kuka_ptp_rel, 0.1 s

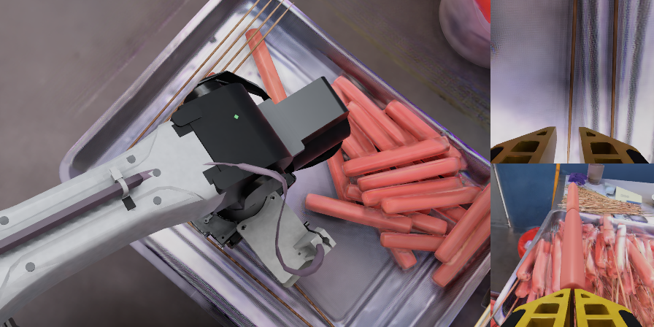R joints 17 56 96 -57 25 1, 246 -225 662, 95 -13 -26, -11 -99 11, 1. L joints -31 98 80 -73 2 78, 262 68 305, -2 -1 -100, -94 33 2, 14. Camera 146 2 1001, 23 11 -97, 43 -90 0

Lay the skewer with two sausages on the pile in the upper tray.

R: PTP_REL {A1 -1.72, A2 -0.16, A3 -0.18, A4 0.00, A5 -1.23, A6 0.29}
R: GRIP(0.0)
L: PTP_REL {A1 0.01, A2 0.13, A3 -0.47, A4 0.55, A5 -0.06, A6 0.10}
L: GRIP(13.4)
